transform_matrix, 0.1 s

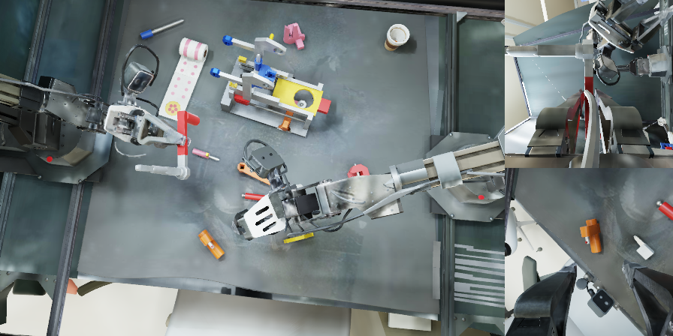R -158 33 145, -15 57 -80, 48 -67 -57, 47. L -33 157 253, -18 -94 30, 14 -33 -93, 9. Camera -196 22 919, 19 1 -98, 9 -100 1
right matrix: 0.865 0.479 -0.150 -0.158 0.471 -0.669 0.575 0.033 0.175 -0.568 -0.804 0.145; gripper: 0.047
left matrix: -0.973 0.144 -0.179 -0.033 0.124 -0.326 -0.937 0.157 -0.193 -0.934 0.299 0.253; gripper: 0.009

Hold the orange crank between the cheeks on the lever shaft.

right matrix: 0.846 0.516 -0.138 -0.178 0.498 -0.668 0.553 0.044 0.193 -0.536 -0.822 0.129
left matrix: -0.973 0.143 -0.181 -0.034 0.130 -0.307 -0.943 0.159 -0.190 -0.941 0.280 0.246; gripper: 0.000
